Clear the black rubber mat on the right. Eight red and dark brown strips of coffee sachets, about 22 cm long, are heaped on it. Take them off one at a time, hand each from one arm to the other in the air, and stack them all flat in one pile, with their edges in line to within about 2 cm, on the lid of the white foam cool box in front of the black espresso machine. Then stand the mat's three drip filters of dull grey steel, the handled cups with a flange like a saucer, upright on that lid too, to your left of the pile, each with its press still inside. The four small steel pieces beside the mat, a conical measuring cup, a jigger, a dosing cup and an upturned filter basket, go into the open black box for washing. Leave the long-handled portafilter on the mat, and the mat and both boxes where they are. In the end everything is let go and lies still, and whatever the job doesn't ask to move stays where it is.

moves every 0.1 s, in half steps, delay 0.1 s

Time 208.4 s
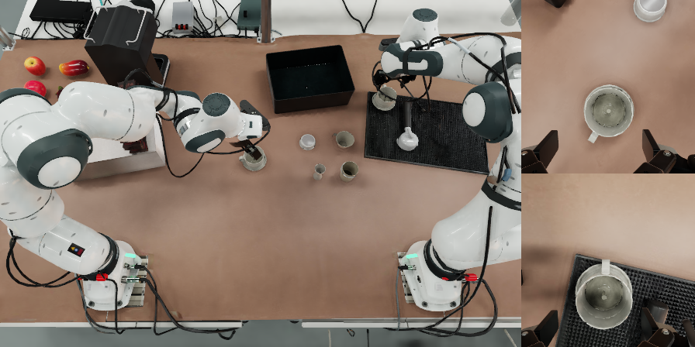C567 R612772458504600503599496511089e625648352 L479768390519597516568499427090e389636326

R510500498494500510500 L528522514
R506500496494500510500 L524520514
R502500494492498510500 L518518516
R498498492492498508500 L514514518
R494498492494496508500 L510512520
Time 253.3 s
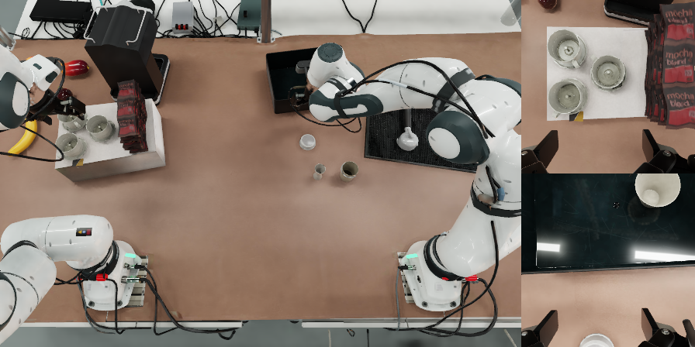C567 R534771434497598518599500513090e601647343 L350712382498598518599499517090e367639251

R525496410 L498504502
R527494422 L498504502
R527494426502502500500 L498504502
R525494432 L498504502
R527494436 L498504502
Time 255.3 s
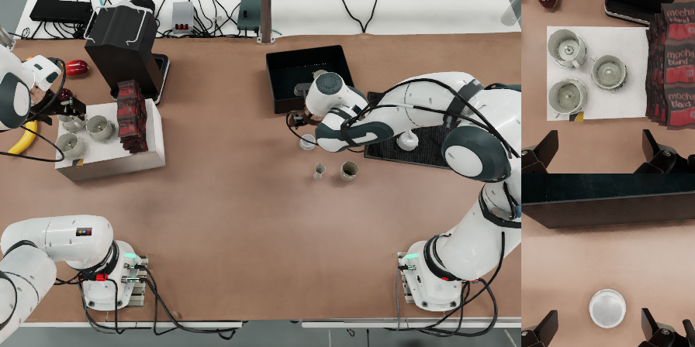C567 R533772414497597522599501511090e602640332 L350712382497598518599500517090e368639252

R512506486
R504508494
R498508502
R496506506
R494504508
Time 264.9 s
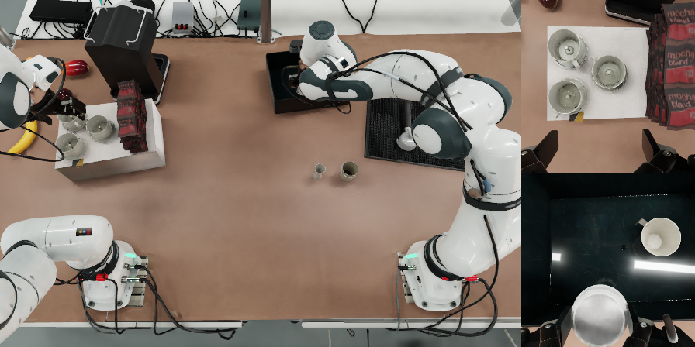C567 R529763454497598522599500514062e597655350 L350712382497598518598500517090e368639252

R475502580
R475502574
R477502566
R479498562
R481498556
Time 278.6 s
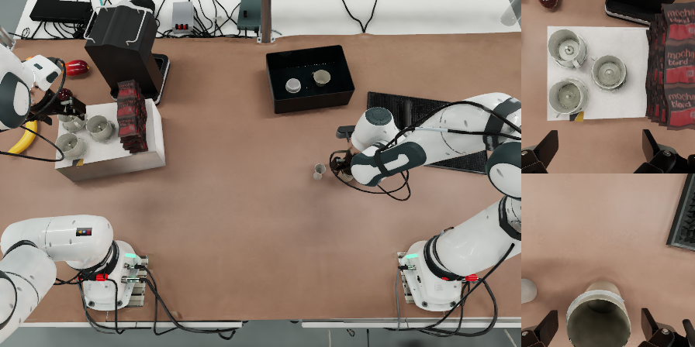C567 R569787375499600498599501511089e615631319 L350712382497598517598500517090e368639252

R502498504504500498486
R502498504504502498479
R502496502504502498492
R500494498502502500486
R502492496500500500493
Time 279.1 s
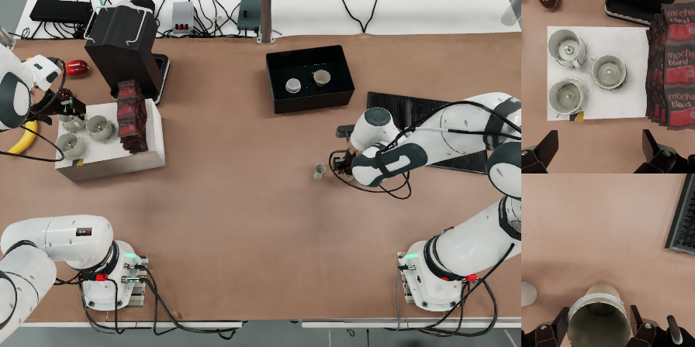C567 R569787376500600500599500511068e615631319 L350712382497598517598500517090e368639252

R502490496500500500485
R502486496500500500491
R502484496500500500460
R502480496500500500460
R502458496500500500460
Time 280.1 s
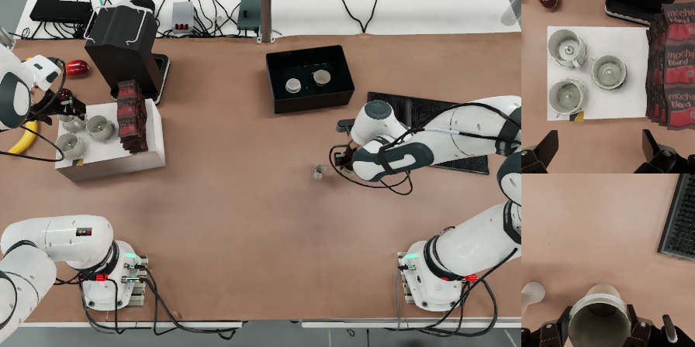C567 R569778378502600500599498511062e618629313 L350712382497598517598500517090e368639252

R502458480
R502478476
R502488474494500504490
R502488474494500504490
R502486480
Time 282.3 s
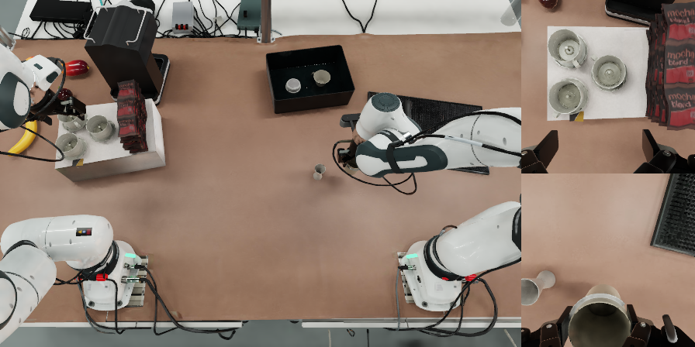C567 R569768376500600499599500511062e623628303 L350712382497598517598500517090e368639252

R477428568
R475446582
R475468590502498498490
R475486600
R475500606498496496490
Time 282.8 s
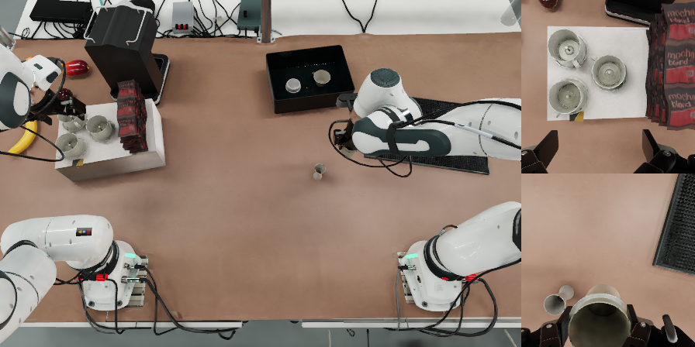C567 R563756387498600501599502511062e623628304 L350712382497598517598500517090e368639252

R474506612498496494490
R474508616498496492490
R474508618500496492490
R474506618500496492490
R474506616500496492490
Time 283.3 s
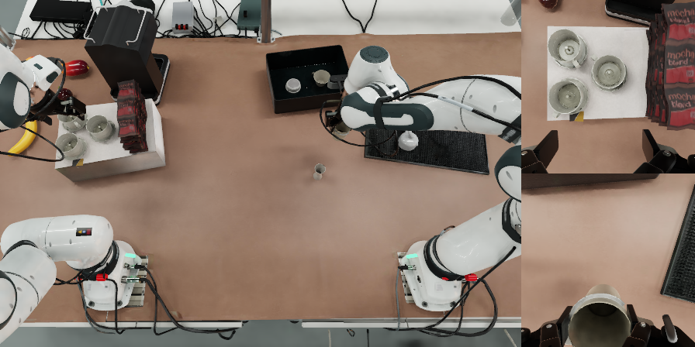C567 R557755403497600500599503512062e617630317 L350712382497598517598500517090e368639252

R476504616500496492490
R476504618500498492490
R476506618502498492490
R476508618502496492490
R476510618502496492490
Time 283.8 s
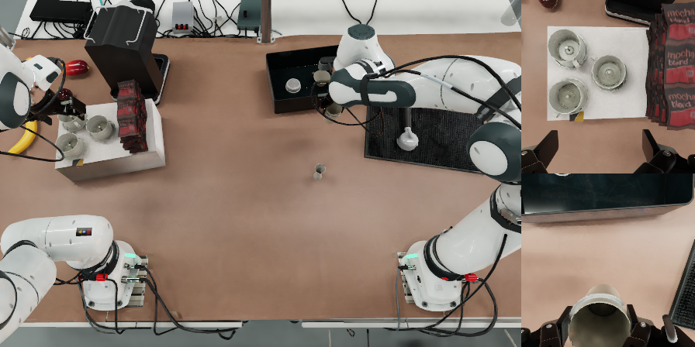C567 R550754421497600499599503513062e612636330 L350712382497598517598500517090e368639252

R476510618500496492490
R476510620502498492490
R476510622502498492490
R476512622502498492490
R478512618502496492490
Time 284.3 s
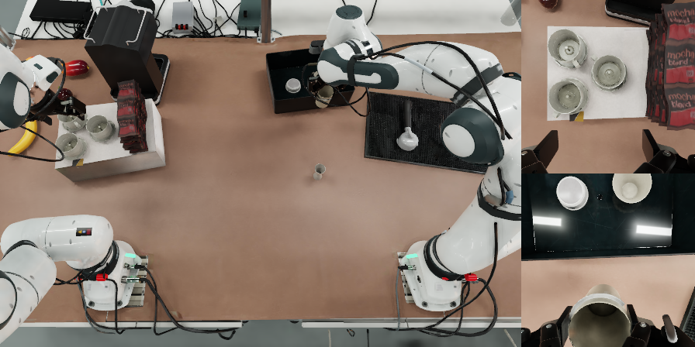C567 R544754437497600499599503514062e606645342 L350712382497598517598500517090e368639252

R487512594502498492490
R491512588502498492490
R495512580502498492490
R497508576502498492490
R499508570504498492490
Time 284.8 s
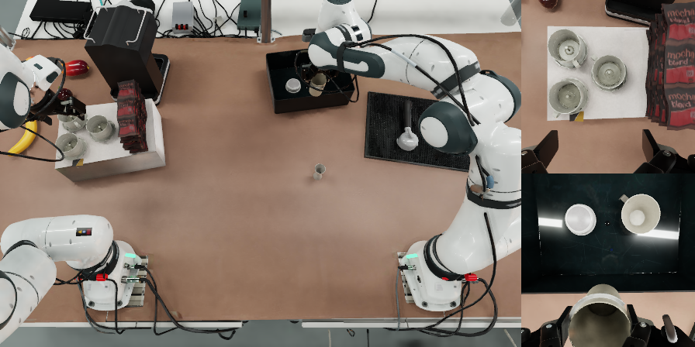C567 R539754450497600498599504515062e601655352 L350712382497598517598500517090e368639252

R501510564504500492490
R503510556504500492490
R507510550504500492490
R509508546504500492490
R509508544504500490490
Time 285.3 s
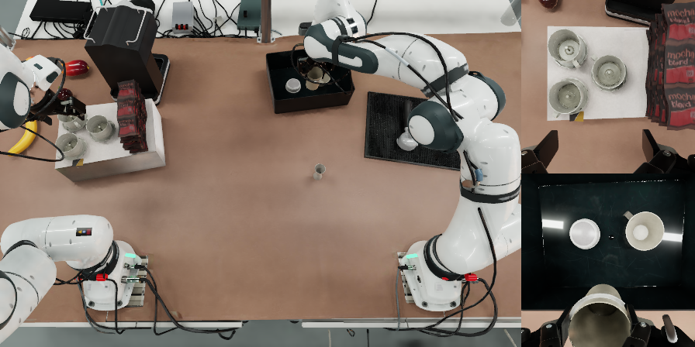C567 R536754457496600498599504516062e599661357 L350712382497598517598500517090e368639252

R509508544504500490490
R509510544504500492490
R509510538504500492490
R514510530504500492490
R516510526504500492490
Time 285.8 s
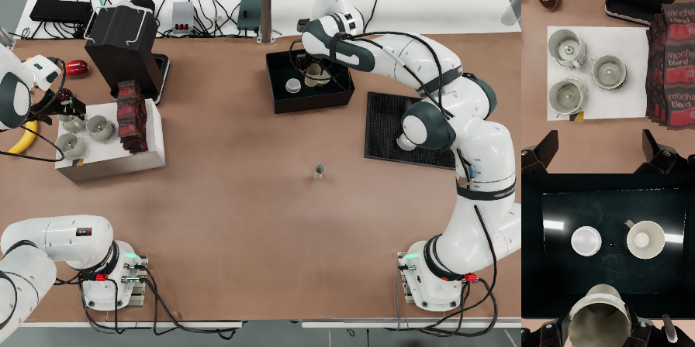C567 R535754460497600498599504516062e598665359 L350712382497598517598500517090e368639252

R516508522504500492490
R518508520504500490490
R518508520504500490490
R514508518502502492490
R506508512
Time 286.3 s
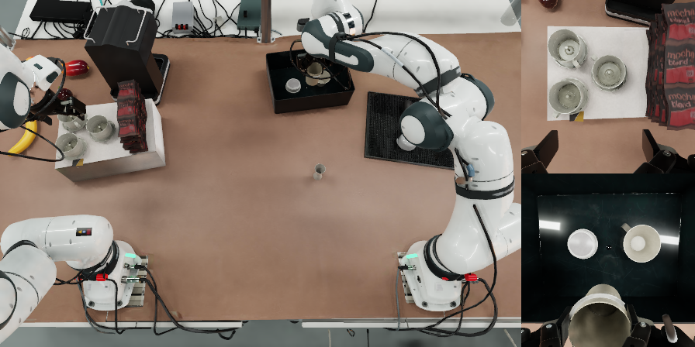C567 R537755462499600499599501517062e597667360 L350712382497598517598500517090e368639252

R502504508
R500502504
hold
R500496496
R500496496
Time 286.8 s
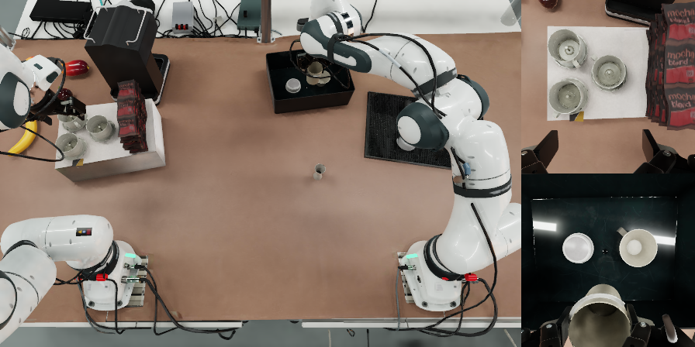C567 R537756464501600499599499516062e597669362 L350712382497598517598500517090e368639252

R500496496
R500498494
R500498496
R500498496
R500498496
R500498496
R502518496
R504540496
R506568496
R504588500
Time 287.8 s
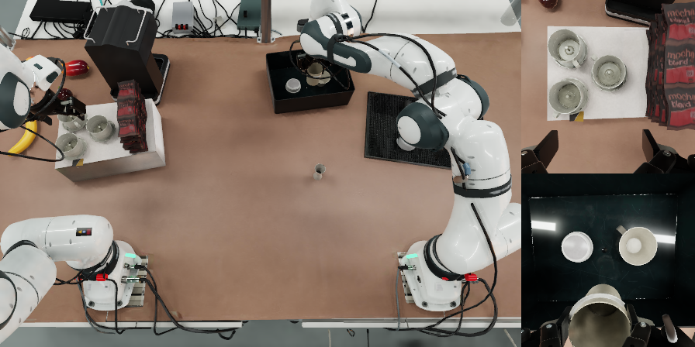C567 R538757463501600499599499516062e597670362 L350712382497598517598500517090e368639252

R502602506
R502608510
R502604512
R502598512
R504576512
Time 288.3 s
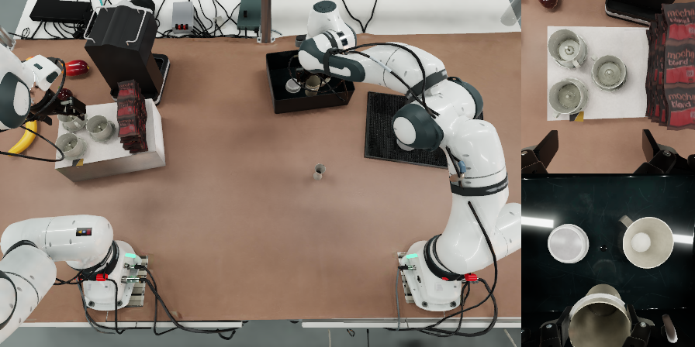C567 R538774461502600498599499516062e596674363 L350712382497598517598500517090e368639252

R504558514
R504544514
R504536514
R504526514
R506520514
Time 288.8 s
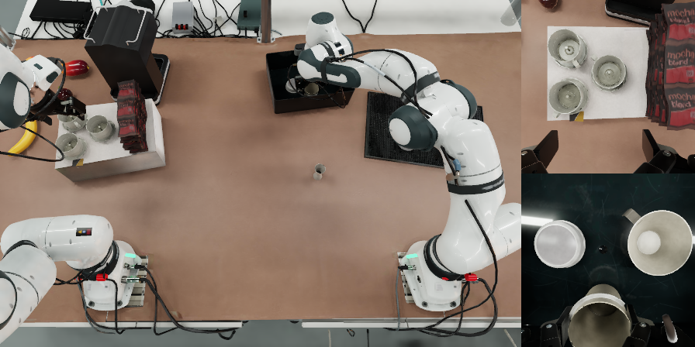C567 R537783461501600497599499516062e595678365 L350712382497598517598500517090e368639252

R506514514
R506512514
R504512514
R504512514
R504512510504500502522
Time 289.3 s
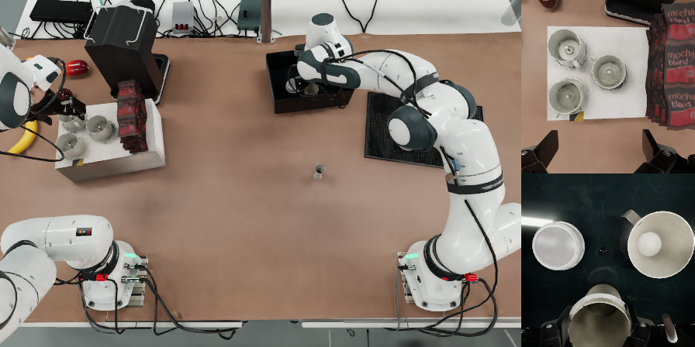C567 R538784462501600498599499516062e595678365 L350712382497598517598500517090e368639252

R504510506502500502522
R502506502502500502522
R502500500500498500517
R500476498500498500505
R500454496
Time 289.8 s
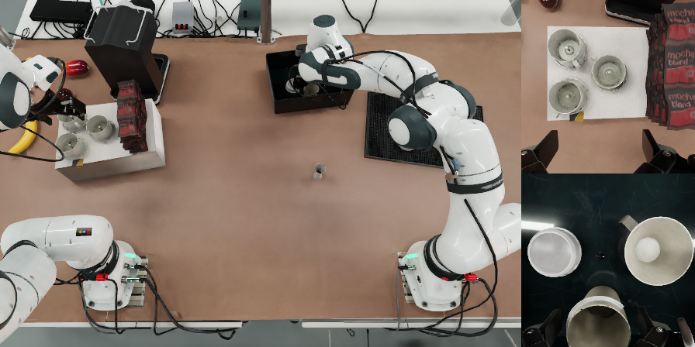C567 R538786463500600500599500515083e595678365 L350712382497598517598500517090e368639252

R500426496
R500404494
R502390488
R504386484
R505404462
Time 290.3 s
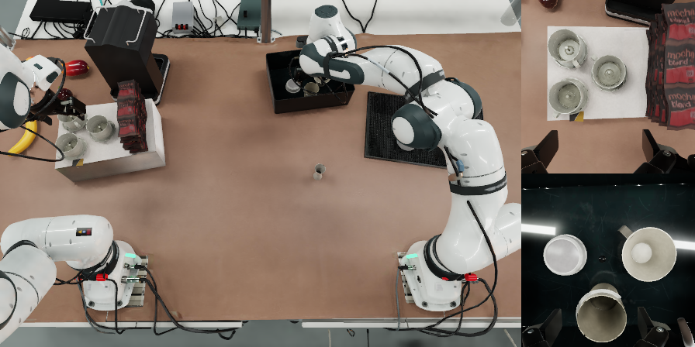C567 R538774465500600502599500515083e596674364 L350712382497598517598500517090e368639252

R503422440
R503456412
R506480388494500498500
R508494378
R510498374
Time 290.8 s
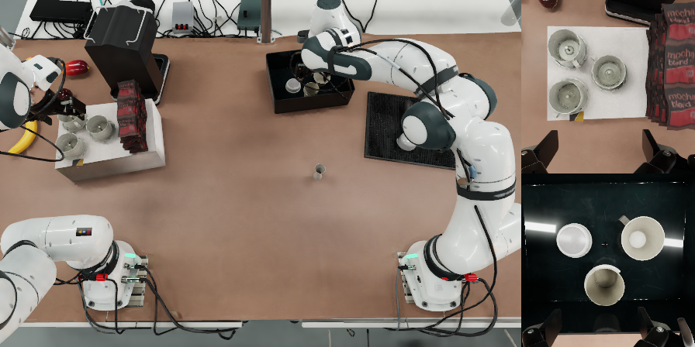C567 R538765457501600501599499516083e598664358 L350712382497598517598500517090e368639252

R512498374
R514496376498504502500
R514494378
R516494378
R514494380
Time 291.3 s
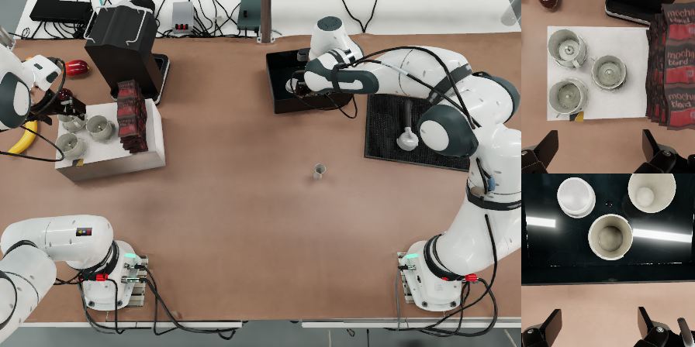C567 R538767439501600501599499516083e600652349 L350712382497598517598500517090e368639252

R514494380
R512494382
R512492382498504502500
R512492384
R512492386498506502500
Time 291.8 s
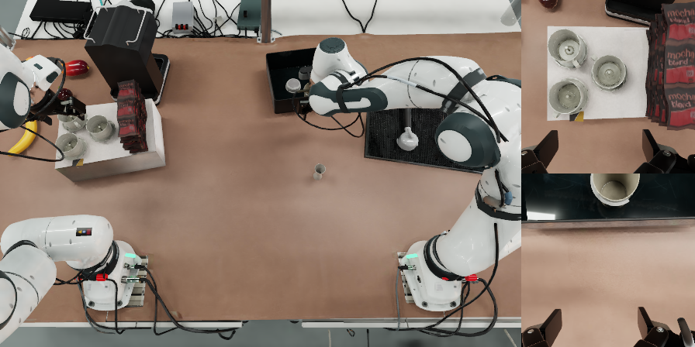C567 R539769421501600500599499516083e603644340 L350712382497598517598500517090e368639252

R512492386500506502505
R512492388500506502505
R512492388500506502505
R512492388
R512492390
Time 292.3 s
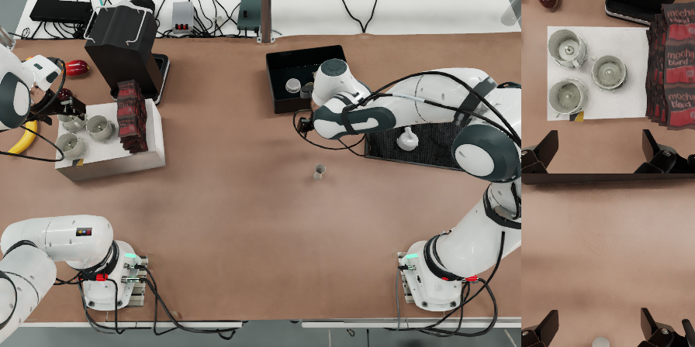C567 R540771403502600500599498514089e606638331 L350712382497598518598500517090e368639252

R512492392
R511488418
R511488426500506504500
R509486436500506504500
R507488438498506504500
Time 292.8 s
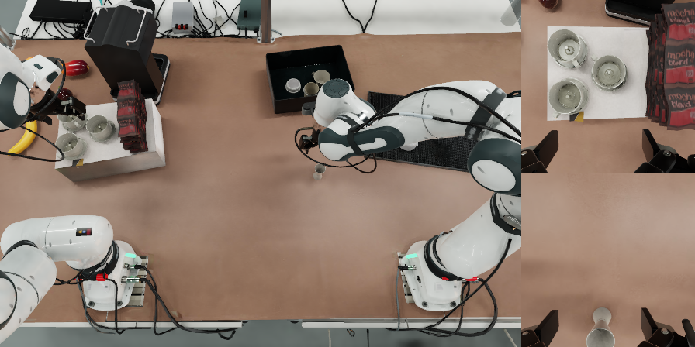C567 R541772389502600500599498514089e608634324 L350712382497598518598500517090e368639252

R505488444498506504500
R503486448498506504500
R503486454498506504500
R503484458498506504500
R501484462498506504500
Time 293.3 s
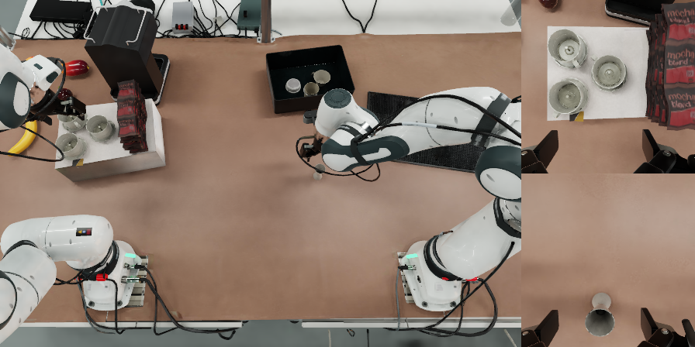C567 R542773382502600500599497514089e610633320 L350712382497598518598500517090e368639252

R501484462498506506500
R501484464498506506500
R501484464498506504500
R500484470498506504500
R498482476498506504500
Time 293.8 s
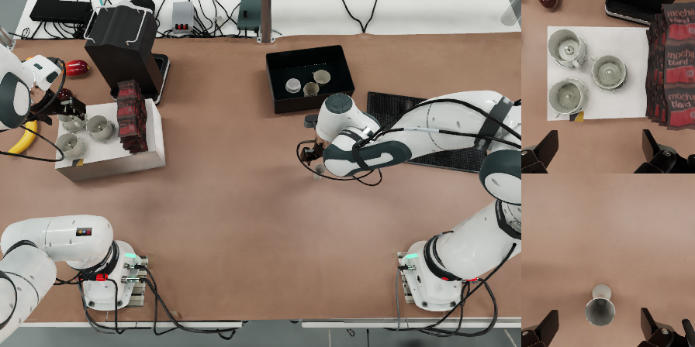C567 R542774378502600500599498514089e610632319 L350712382497598518598500517090e368639252

R498482482498506504500
R498482484498506504500
R498484484498506504500
R498484484498506504500
R500484486
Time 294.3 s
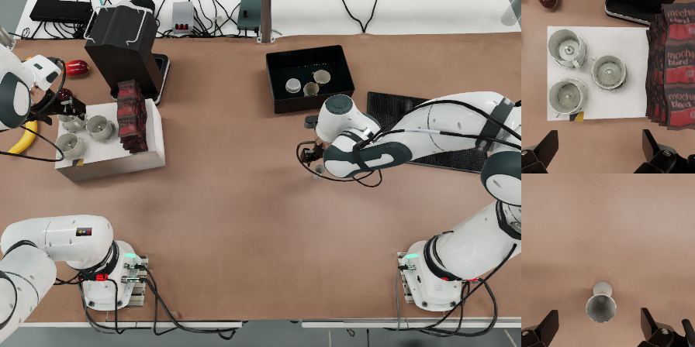C567 R542773377502600500599498512089e611632318 L350712382497598518598500517090e368639252

R502488488
R504492492
R504498496
hold
hold
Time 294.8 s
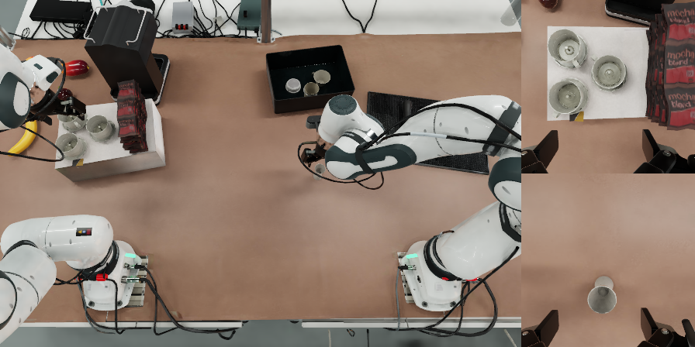C567 R542771375500600500599500511089e612631315 L350712382497598518598500517090e368639252

R498504502
R498504502
R498504502
R498504502
R498504502
R498504502
R498504502
R494522506
R492542508
R492560508
R490574512
R490570514
R494562514
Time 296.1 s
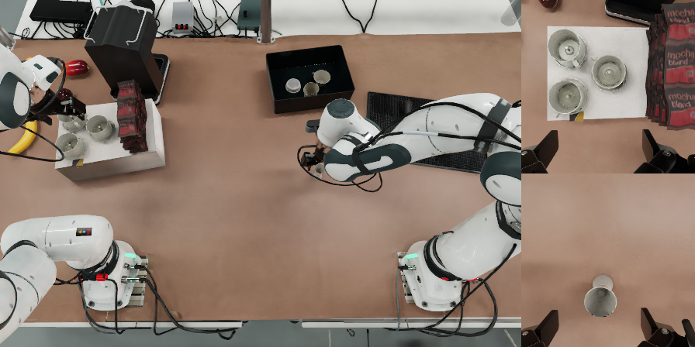C567 R542777374501600498599500511089e610632319 L350712382497598518598500517090e368639252

R498550516
R500538518506498500500
R500526518508498500495
R500516518508500500495
R500510518508500500495
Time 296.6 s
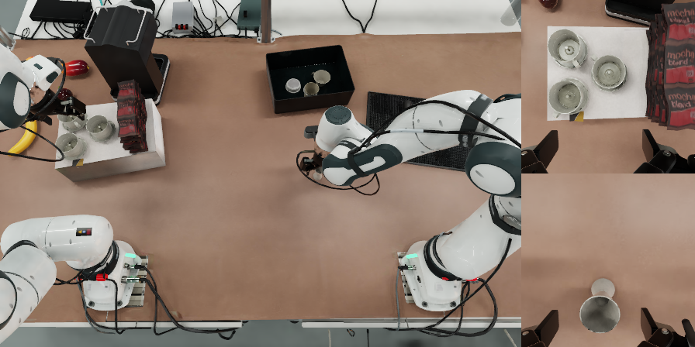C567 R542785373500600497599500511086e606635324 L350712382497598518598500517090e368639252

R500508516508500500500
R500508516506500500500
R502508516506500500500
R502508512
R502508508
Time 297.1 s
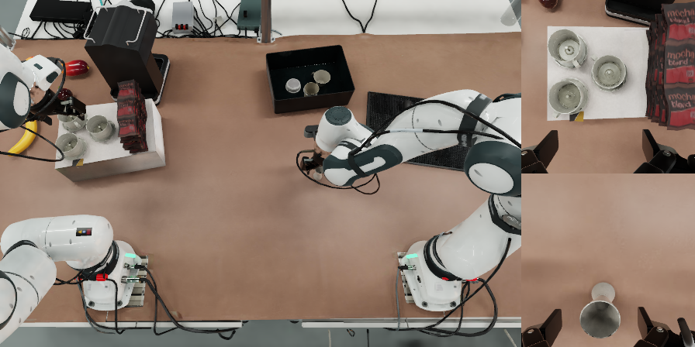C567 R542785375500600499599500511083e606635324 L350712382497598518598500517090e368639252

R500506504
hold
R498500500500500500484
R498498500500500500484
R498496500500500500484
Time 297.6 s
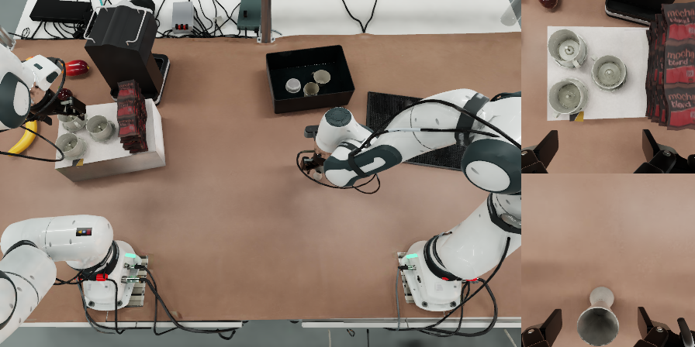C567 R542786376500600499599500511076e605636325 L350712382497598518598500517090e368639252

hold
hold
hold
hold
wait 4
R502498498500500498484
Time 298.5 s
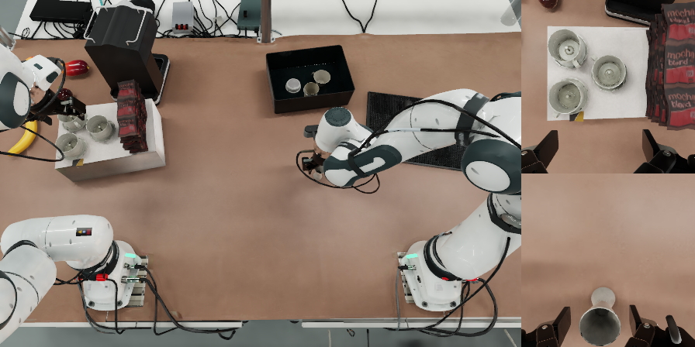C567 R542786376500600500599500511067e605636325 L350712382497598518598500517090e368639252

R502498498500500498484
R502496498500500498478
R504494500500500498492
R504492500500500498487
R504488500500500500492
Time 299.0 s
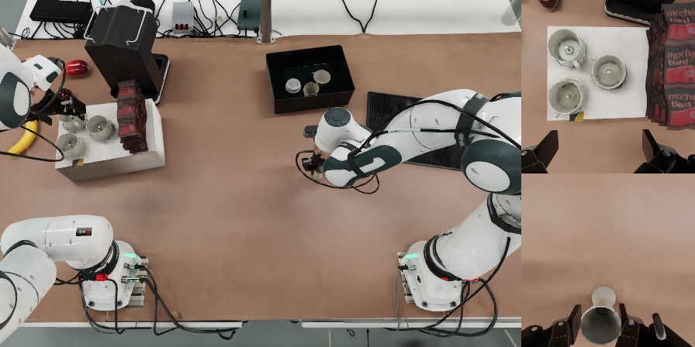C567 R542786375500600500599500511045e605636325 L350712382497598517598500517090e368639252

R504486500500498500485
R504484500500498500490
R506482498500498500461
R506480498500498500461
R506458498500498500461
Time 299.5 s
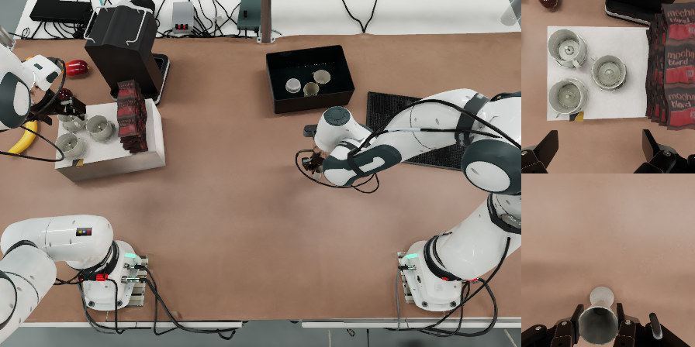C567 R541785376500600500599500511040e606635325 L350712382497598517598500517090e368639252

R506436498
R506412496
R504394494
R502414490
R500442484
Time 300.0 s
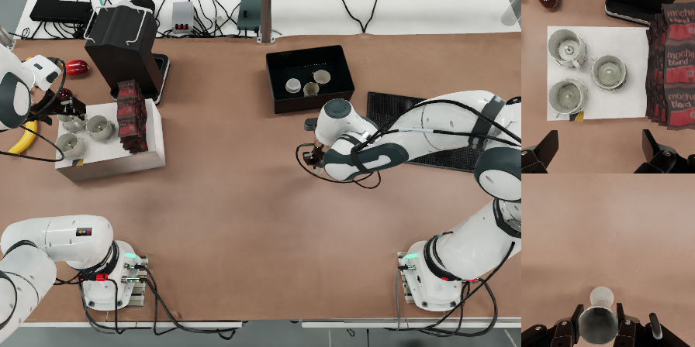C567 R542776378502600501599498510040e609633320 L350712382497598517598500517090e368639252

R500472482496496504490
R500492480496496504490
R502500480494496504490
R500500482494496504490
R500498486496498504490
